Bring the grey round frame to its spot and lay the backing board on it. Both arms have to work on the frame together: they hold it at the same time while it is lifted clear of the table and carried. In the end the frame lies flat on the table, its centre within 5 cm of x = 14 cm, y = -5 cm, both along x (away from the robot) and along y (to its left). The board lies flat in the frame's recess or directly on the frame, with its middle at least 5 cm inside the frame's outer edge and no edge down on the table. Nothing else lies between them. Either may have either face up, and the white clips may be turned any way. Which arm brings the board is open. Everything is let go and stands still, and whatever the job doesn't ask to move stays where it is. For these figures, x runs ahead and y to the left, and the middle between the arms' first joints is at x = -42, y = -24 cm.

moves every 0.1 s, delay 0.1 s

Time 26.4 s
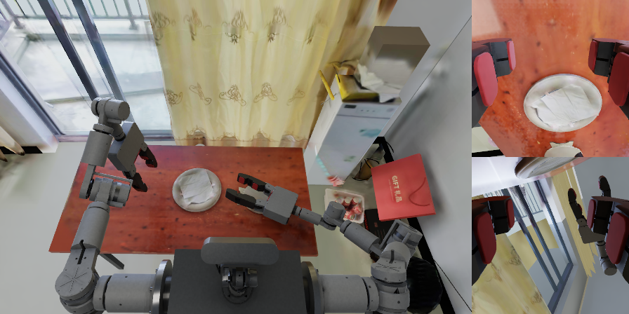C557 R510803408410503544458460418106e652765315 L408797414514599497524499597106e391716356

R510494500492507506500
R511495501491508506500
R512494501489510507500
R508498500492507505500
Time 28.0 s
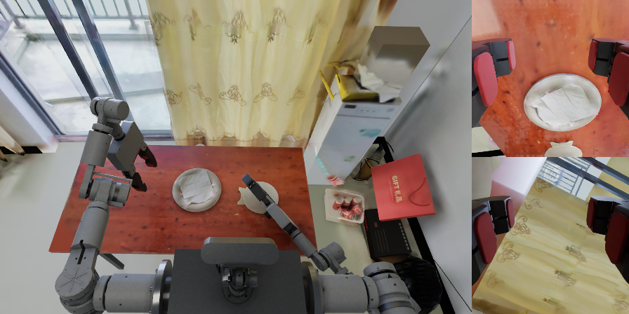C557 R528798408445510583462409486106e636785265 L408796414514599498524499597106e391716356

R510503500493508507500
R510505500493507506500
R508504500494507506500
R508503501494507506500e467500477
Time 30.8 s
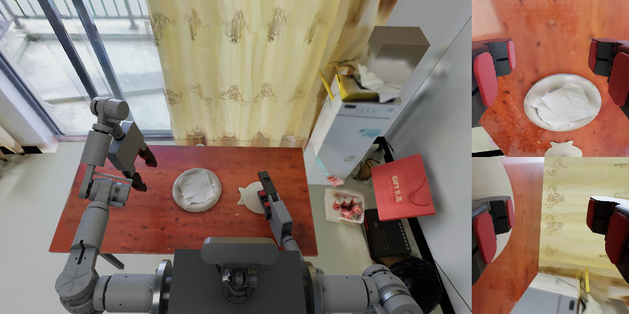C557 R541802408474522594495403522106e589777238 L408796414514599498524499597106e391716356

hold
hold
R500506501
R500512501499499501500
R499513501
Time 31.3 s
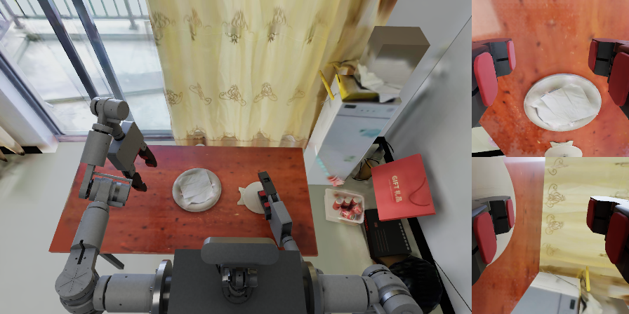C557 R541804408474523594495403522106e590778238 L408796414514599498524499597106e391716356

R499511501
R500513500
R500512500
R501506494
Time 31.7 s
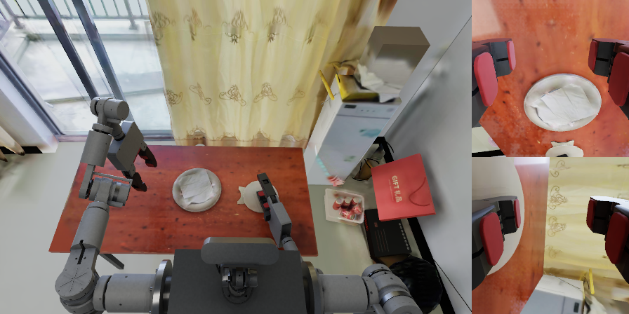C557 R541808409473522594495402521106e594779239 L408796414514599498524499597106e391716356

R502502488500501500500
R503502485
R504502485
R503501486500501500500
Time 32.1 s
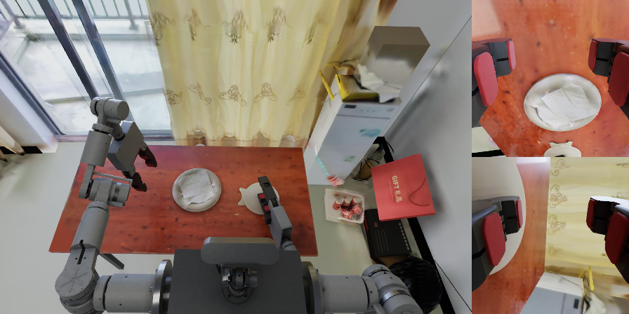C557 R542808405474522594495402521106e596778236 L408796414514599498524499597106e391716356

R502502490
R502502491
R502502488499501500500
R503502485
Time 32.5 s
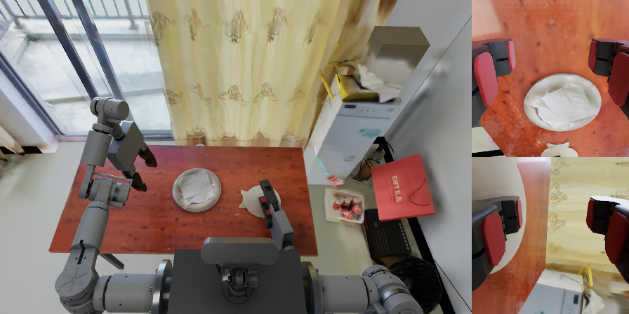C557 R543808400475521595495402521106e598776232 L408796414514599498524499597106e391716356

R503502485
R503502485500501500500
R502501490
R502501491
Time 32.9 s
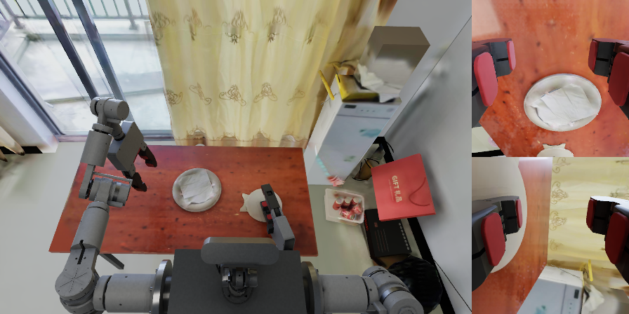C557 R544808395477522595496402521106e600772228 L408796414514599498524499597106e391716356

R503502488500501501500
R503502486
R503501486
R503502485499501500500
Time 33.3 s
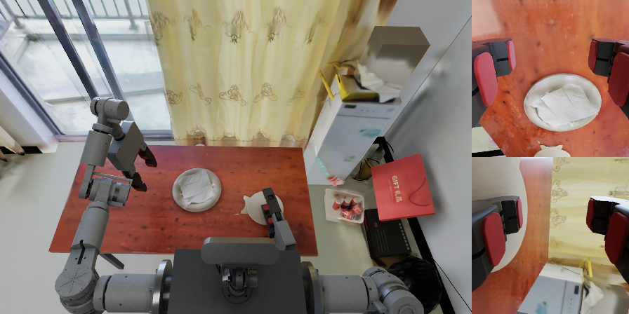C557 R546808390478521595496402521106e602770224 L408796414514599498524499597106e391716356

R502502490
R502502491e511498498
R503501487e515498497
R504502486499501501500
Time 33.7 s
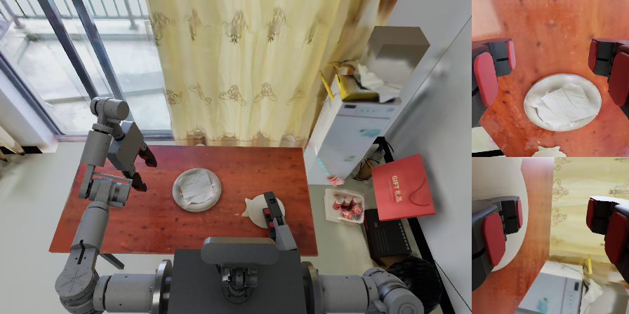C557 R547808385479522595496402521106e605767222 L408796414514599498524499597106e391716356

R503502485
R503501485500501500500
R502502490
R502502490
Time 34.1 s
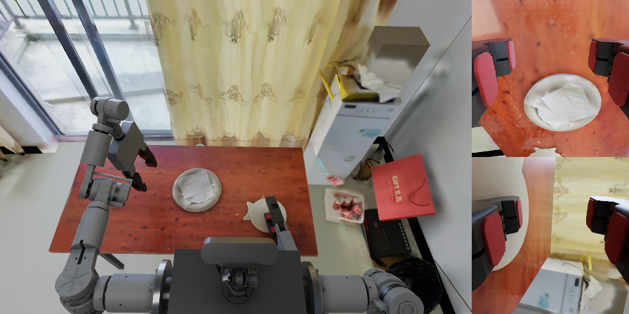C557 R548808380480522596496402521106e609764219 L408796414514599498524499597106e391716356

R503501488500501500500
R503501486
R503502485499501500500e512496498
R503502485e513497499
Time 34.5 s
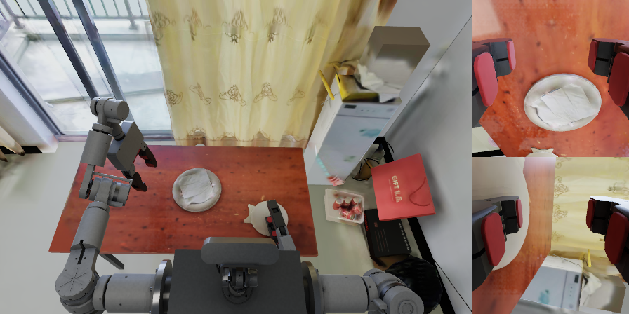C557 R550808375481522596496402521105e611762217 L408796414514599498524499597106e391716356

R503502491
R502501491500501501500
R503501487
R503501485500501500500
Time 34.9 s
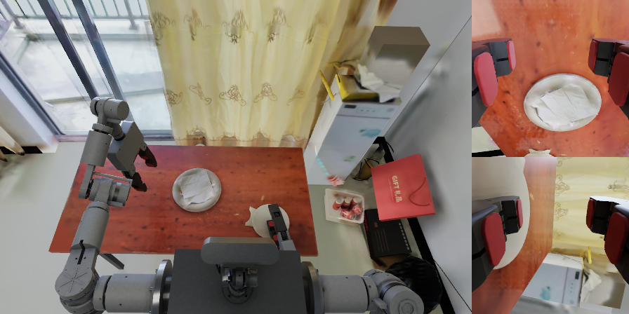C557 R551808370482522596497402521105e615761216 L408796414514599498524499597106e391716356

R503501486
R503502486499501500500e511497500
R502501491e509501503
R503502490
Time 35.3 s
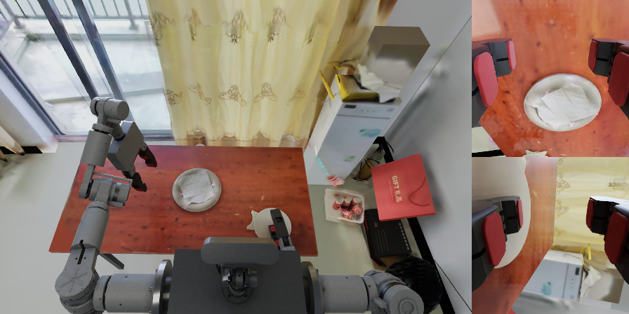C557 R552808365484522596497402522105e619758215 L408796414514599498524499597106e391716356

R502502487500501501500
R503502487
R503501489
R502501489500501500500
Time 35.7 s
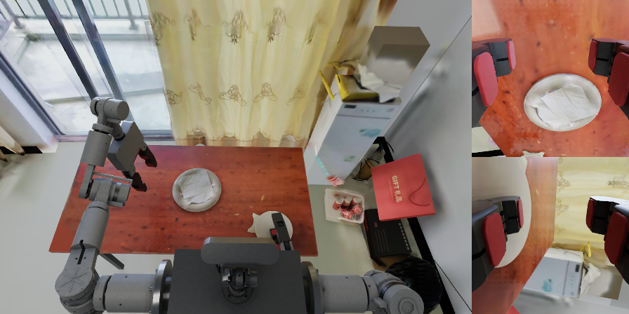C557 R554808360484522596497402521104e622757215 L408796414514599498524499597106e391716356

R502501490
R501501492e509503504
R501501493e510504506
R502502493
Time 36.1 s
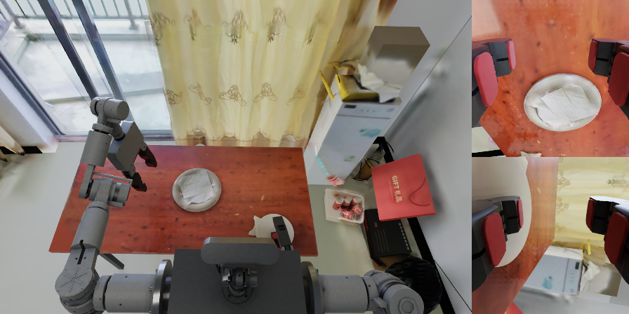C557 R555808357485521597497402521105e624756215 L408796414514599498524499597106e391716356

R502502493
R502502494499501500500
R501502494
R501501495e506504505
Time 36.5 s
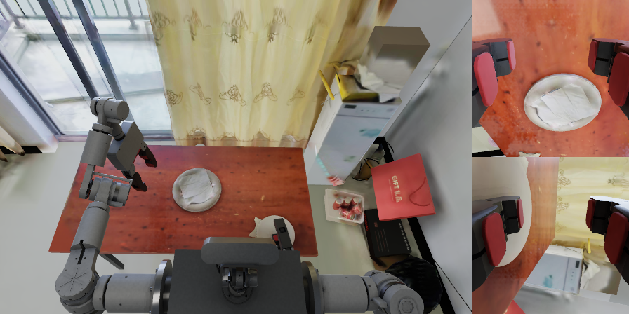C557 R555808354486522597497402522104e626756215 L408796414514599498524499597106e391716356

R501501495e508505506
R501502495
R501501496
R500501497
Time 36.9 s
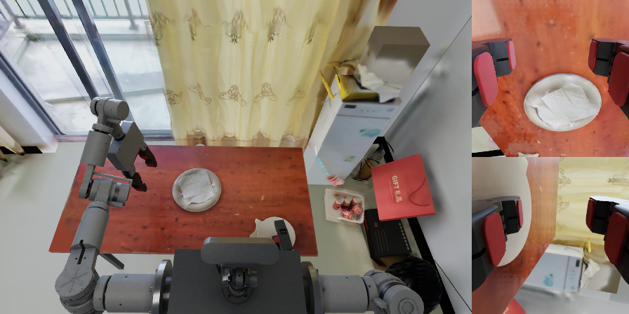C557 R556808353486522597497402522105e627757216 L408796414514599498524499597106e391716356

R500502497
R501502497
R500501497
R500501497e502504504
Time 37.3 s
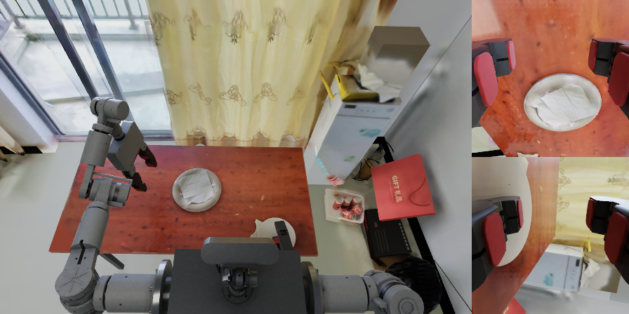C557 R556808352486522597497402522105e628756216 L408796414514599498524499597106e391716356

R500502497e503505505
R501501498500501500500
R501501497
R500502497
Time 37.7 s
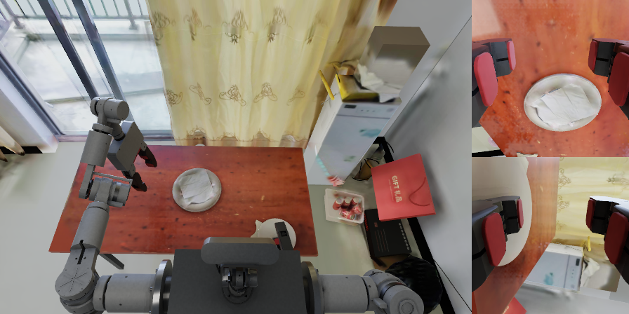C557 R556808351487522597497402522105e629757217 L408796414514599498524499597106e391716356

R500502497
R501501497
R501501498
R500502498
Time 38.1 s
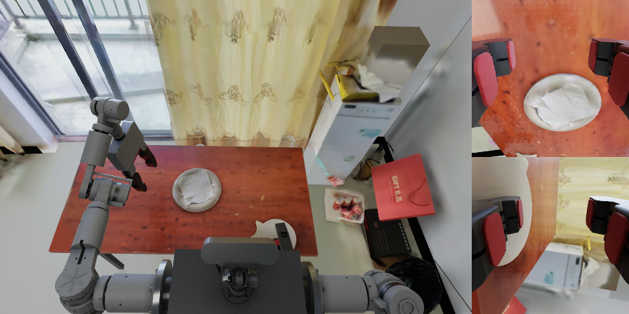C557 R557808350487522597497402521105e629757217 L408796414514599498524499597106e391716356

Re502503503
Re502503503
hold
hold
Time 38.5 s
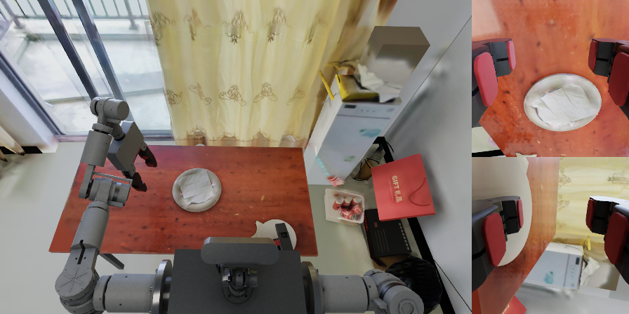C557 R557808349487522597497402521105e629757217 L408796414514599498524499597106e391716356

hold
R501491502500501500500
R502480503500503500500
R502485507
R503494511
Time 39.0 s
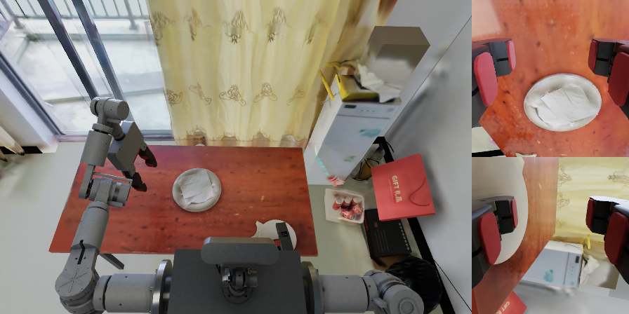C557 R556805349489523597498403523106e628756216 L408796414514599498524499597106e391716356

R504497513
R505497513
R503498508
R501501508
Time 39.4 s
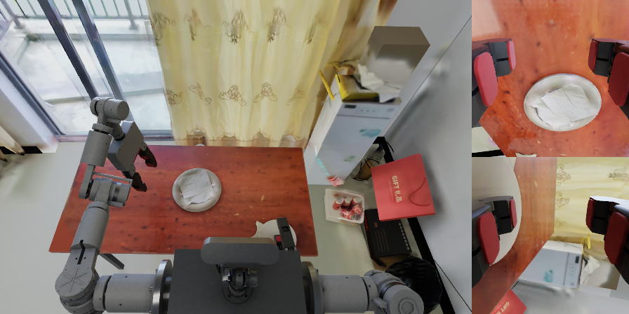C557 R558804354489523597498403523106e628756216 L408796414514599498524499597106e391716356

R500504512
R500505514
R500504514
R500508508
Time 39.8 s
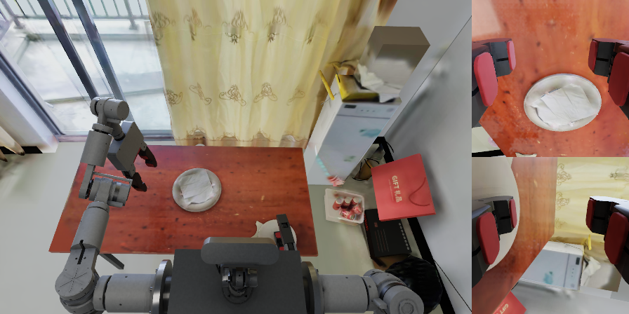C557 R558805359489523597498403523106e627758217 L408796414514599498524499597106e391716356

R500512502
R500514501e497501500
R500510501e496499498
R500504495
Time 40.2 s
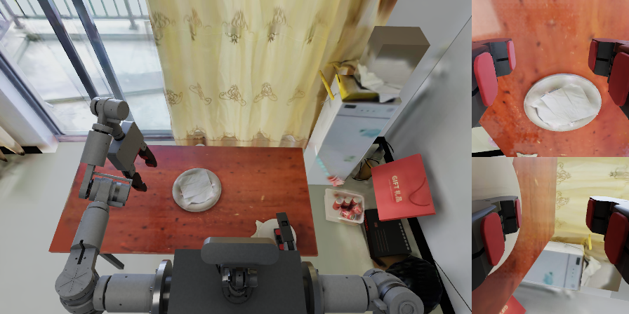C557 R558808361489522597498402522106e626760218 L408796414514599498524499597106e391716356

R499502488
R499502485
R500501485
R500501485
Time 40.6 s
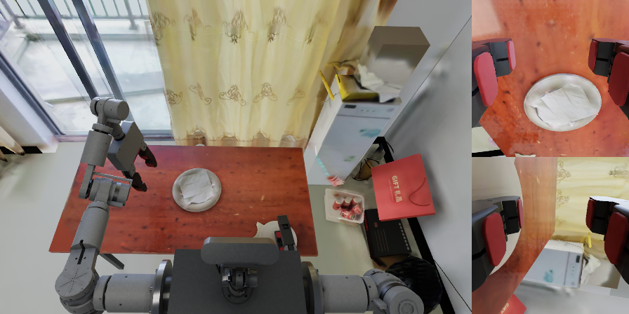C557 R559808357490521597498402521104e626759217 L408796414514599498524499597106e391716356

R500502485
R499501485
R499501486
R499489492
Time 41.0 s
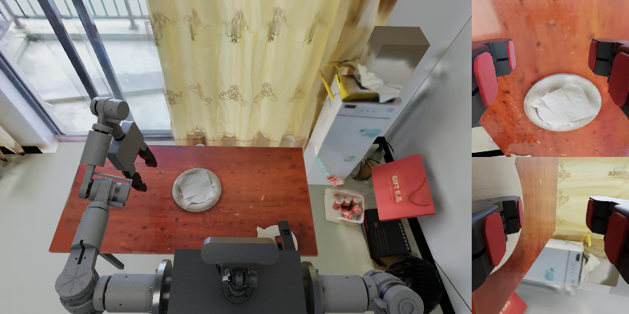C557 R559808352490521597498402521104e627757216 L408796414514599498524499597106e391716356

R500476497e509490497
R501483493e511494500
R502495488
R502500486
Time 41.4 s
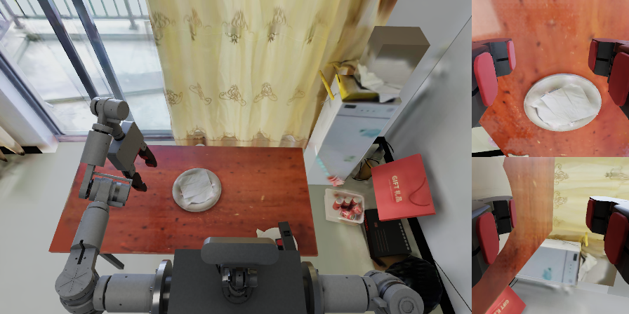C557 R559803348489522597498402522106e630754215 L408796414514599498524499597106e391716356

R501500486501500501500
R501499486
R501499485
R501499485e508502505
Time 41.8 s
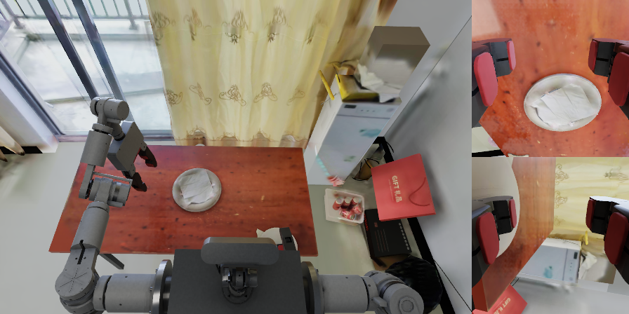C557 R559803342489521597498402521106e632753215 L408796414514599498524499597106e391716356

R501500491e508506507
R502500493501500500500
R502500489
R501500486501500500500
